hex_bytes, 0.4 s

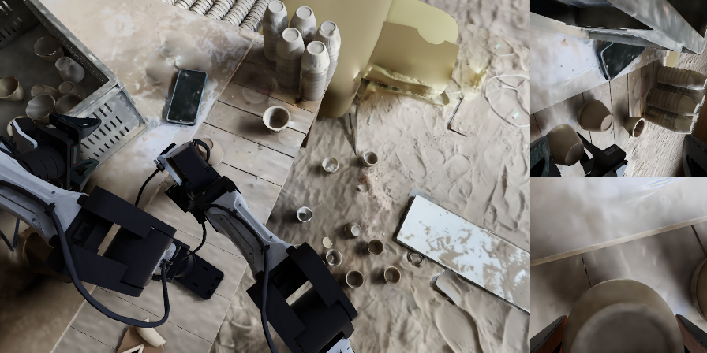R -185 753 249, -45 81 39, 66 1 75, 66. L -331 580 268, 33 67 67, 32 -74 59, 88. Camera 785, 0 94 33, 100 0 0

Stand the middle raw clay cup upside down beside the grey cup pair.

78380B8987F37F58175CF8008008008008008001A1
